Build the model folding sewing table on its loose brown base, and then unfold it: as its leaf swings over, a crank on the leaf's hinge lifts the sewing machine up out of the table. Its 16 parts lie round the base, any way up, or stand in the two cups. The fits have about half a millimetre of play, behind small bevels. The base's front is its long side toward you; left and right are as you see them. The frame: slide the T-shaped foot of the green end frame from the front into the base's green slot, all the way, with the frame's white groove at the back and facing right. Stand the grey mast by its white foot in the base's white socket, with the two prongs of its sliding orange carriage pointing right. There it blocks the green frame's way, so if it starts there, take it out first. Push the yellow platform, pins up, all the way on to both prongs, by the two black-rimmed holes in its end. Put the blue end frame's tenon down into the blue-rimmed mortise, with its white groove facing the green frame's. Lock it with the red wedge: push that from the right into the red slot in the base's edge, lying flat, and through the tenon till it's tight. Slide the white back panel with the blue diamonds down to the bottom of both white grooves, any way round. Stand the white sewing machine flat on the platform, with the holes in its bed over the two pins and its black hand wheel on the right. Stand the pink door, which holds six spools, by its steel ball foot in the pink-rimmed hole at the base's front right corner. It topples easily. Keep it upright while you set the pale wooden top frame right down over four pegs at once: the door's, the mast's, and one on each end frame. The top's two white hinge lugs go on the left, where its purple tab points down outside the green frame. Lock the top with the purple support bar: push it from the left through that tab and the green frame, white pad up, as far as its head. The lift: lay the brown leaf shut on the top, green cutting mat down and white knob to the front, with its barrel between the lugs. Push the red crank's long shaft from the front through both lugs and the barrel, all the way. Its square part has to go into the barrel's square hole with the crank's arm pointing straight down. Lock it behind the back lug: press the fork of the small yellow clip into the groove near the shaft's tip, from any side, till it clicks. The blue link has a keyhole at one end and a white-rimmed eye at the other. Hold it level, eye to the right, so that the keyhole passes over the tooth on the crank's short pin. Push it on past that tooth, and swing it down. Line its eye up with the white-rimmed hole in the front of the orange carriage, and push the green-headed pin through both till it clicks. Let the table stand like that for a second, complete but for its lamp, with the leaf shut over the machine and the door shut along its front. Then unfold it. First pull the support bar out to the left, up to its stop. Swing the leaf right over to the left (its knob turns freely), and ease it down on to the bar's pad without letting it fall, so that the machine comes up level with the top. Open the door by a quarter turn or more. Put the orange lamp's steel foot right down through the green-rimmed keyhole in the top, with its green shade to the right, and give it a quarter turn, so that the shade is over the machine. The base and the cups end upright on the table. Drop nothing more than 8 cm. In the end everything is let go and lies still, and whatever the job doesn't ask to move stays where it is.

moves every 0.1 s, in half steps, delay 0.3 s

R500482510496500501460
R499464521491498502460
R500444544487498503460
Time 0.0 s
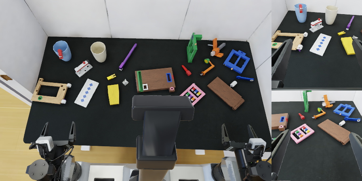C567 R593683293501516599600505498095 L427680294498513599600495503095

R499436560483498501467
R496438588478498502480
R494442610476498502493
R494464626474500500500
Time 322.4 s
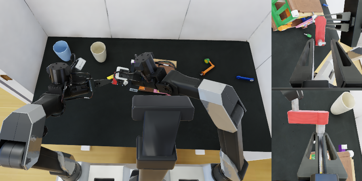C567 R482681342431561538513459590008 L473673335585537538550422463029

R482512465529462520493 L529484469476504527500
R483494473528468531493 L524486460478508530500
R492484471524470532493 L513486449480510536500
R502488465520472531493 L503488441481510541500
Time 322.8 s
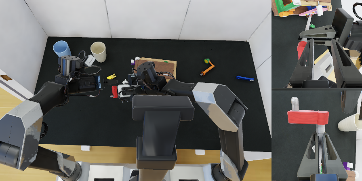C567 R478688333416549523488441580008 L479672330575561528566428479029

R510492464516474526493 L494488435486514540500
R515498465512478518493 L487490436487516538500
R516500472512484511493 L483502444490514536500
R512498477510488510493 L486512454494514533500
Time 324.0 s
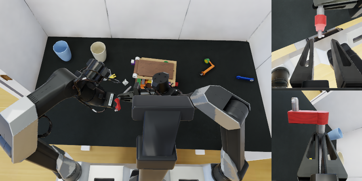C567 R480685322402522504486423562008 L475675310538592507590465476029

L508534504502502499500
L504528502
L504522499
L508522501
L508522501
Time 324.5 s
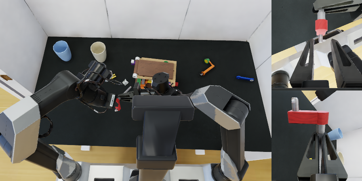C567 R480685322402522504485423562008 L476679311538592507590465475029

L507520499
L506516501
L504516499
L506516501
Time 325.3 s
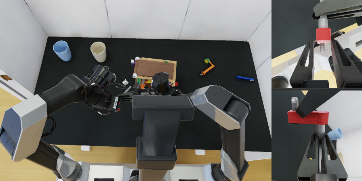C567 R480685322402521504486423562008 L479685311539592508590464474029

hold
hold
L500502500500500500471
L500502500500500500471
L500502500500500500485
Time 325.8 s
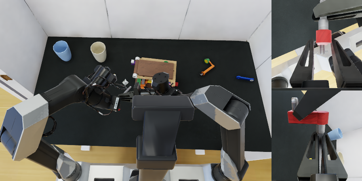C567 R480685322402521504486423562008 L479685311539592508590464474029

L500502500500500500485
L500500500500500500485
L500500500
hold
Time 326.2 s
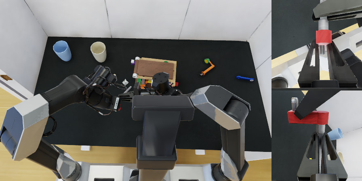C567 R480685322402522504485423562008 L479685311539592508590464474016

hold
hold
R499500498499500498515
R499500498500500500515
R500500500500500500511
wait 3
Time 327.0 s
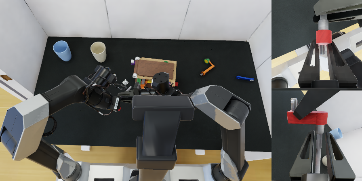C567 R480685322402521504486423562021 L479685311539592507590464474016

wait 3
R517498499
R530494499
R531490500
R527492501
R516498500
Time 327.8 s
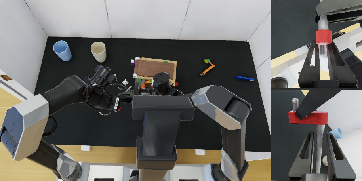C567 R482684322402522503485423563021 L479685311539592507590464474016

R513498500
R514496499
R518494501
R517494502
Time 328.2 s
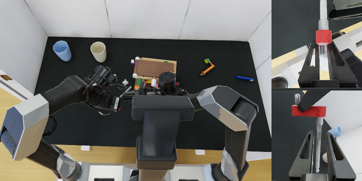C567 R486684321402522504485423563021 L479685311539592507590464474016

R516496500
R513498500
R508498501
R504498502
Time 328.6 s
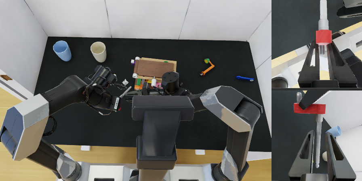C567 R489683321402522504485423563021 L479685311539592507590464474016

hold
hold
R508502514490504498500 L503508507508498507490
R519506526479506496500 L508516517516496513490
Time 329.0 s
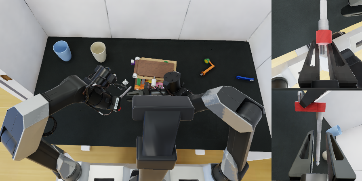C567 R489683321402522504485423563021 L479685311539592507590464474016

R531510545465510498500 L517504517522496518490
R540512555458514498500 L518490516529492520490
R553516565451520496500 L535502515538490518490
R561520566442522495500 L547522511545490518490
R567516567442522498500 L547560495541492516490
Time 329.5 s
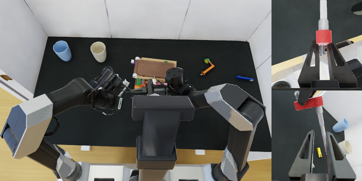C567 R495685328403524504488440579021 L480686316524594525595481476016

R568514566442522498500 L546584484537492511490
R568512558446522500500 L528588480529494507490
R566508552450522502500 L519582479522496505490
R555506540457518501500 L507562489518496503490
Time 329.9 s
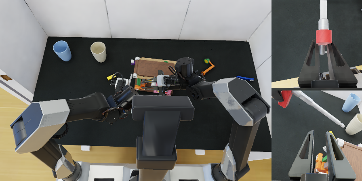C567 R509688341404529506502485599021 L489695318512580559599497484016

R548504534466514502500 L503550495513498503490
R534502524476510502500 L500534510507498502490
R528502519480510501500 L501522520
R513502510488506502500 L498512517
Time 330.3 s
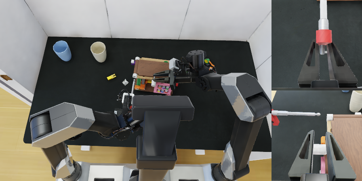C567 R519689348405529508512512599021 L491705317509572568599499487016

R505500506 L497506505
hold
hold
hold
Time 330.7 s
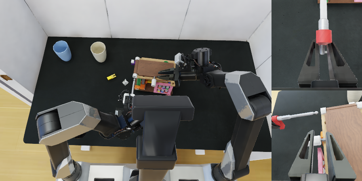C567 R522689350405530510516520597021 L491708319509571569599500488016

L502502506
L503500513
L504500520
L506498523
L505498522
L504498517
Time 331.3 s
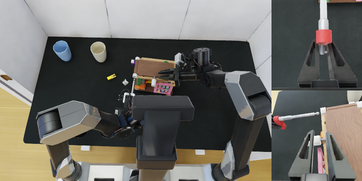C567 R522689350405530510516520597021 L491708322509572569599501487016

L503498516
L503498516
L504498517
L504498512
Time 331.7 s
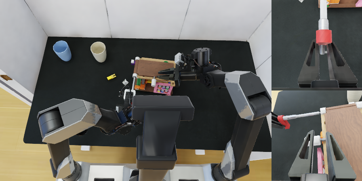C567 R522689350405530510516520597021 L492708325509572569599501487016

L503500507
hold
hold
hold
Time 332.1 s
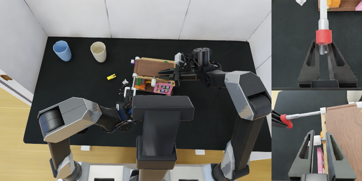C567 R522689350405530510516520597021 L492708326509572569599500487016

hold
L504500520
L504500540
L505500547
L504500543
L503498536
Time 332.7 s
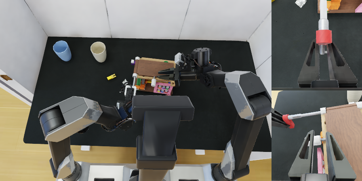C567 R522689350405530510516520597021 L493708331509572569599500487016

L503498523
L502498519
L504498517
L501498517
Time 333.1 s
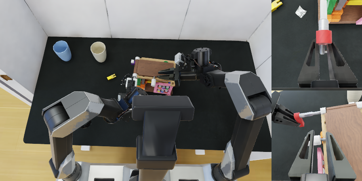C567 R522689350405529510516520597021 L494708337509572569599500487016

L503498516
L501498514
L501498514
L501498514
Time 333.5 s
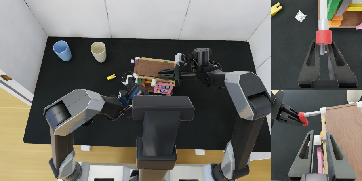C567 R522689350405529510516520597021 L494708340509572569599500487016

L500500510
L501500504
L498498501
L498498501
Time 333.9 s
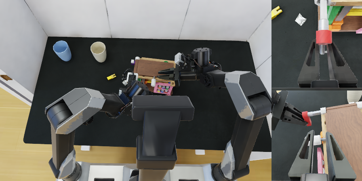C567 R522689350405529510516520597021 L494708342509572569599500487016

L501498507
L501500514
L501500517
L500500516
L500500510
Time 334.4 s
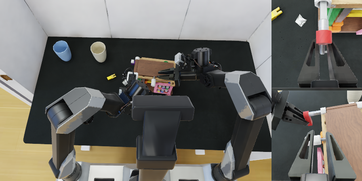C567 R522689350405529510516520597021 L494708344509572569599500487016

L500500510
L501500514
L500500513
L500500510
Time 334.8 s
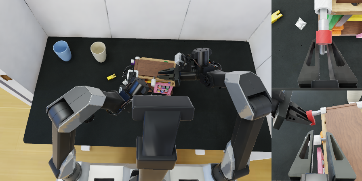C567 R522689350405529510516520597021 L494708345509572569599500487016

L499500506
L501500504
hold
hold
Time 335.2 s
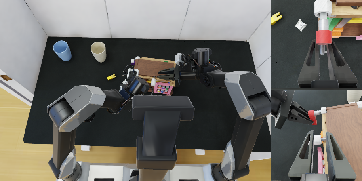C567 R522689350405529510516520597021 L495708346509572569599500487016

hold
L501500507
L500500513500500500490
L500500513
L499500508
L499500506
L499500506
L501500504
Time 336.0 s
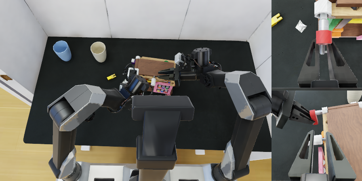C567 R522689350405529510516520597021 L495708347509572569599501486016

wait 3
L500500510
L503500516
L501500520
L501500517500500500490
L501500514
L503500516
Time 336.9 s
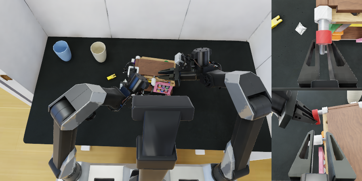C567 R522689350405529510516520597021 L495708349509572569599501486016

L504500517
L503500516
L503500510
L502500506
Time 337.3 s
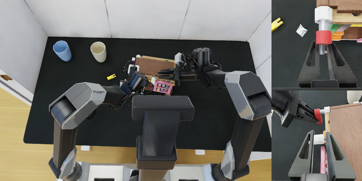C567 R522689350405529510516520597021 L495708351509573568599502486016

L502500506
L502500506
L502500506
L502500506
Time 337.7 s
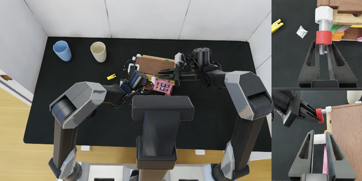C567 R522689350405529510516520597021 L495708352509573568599502486016

L502500506
L502498506
L502500506
L502500506
L502498506
L502500506
L502498509500502497490
L503498513
L503498513500502497490
L503498513500502497490
L504498515
L504500515
L505498516
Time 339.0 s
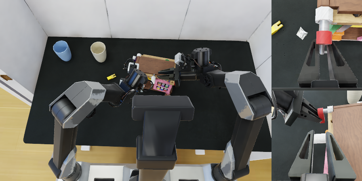C567 R522689350405529510516520597021 L495708353510573567599501483016

L505498516
L506498513
L505498509
L505498506
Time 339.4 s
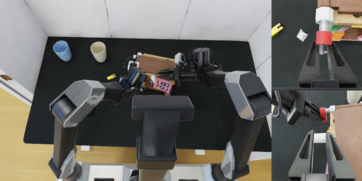C567 R522689350405529510516520597021 L495708355511574567599501483016

L505498506
L505498506
L505498506
L505498506
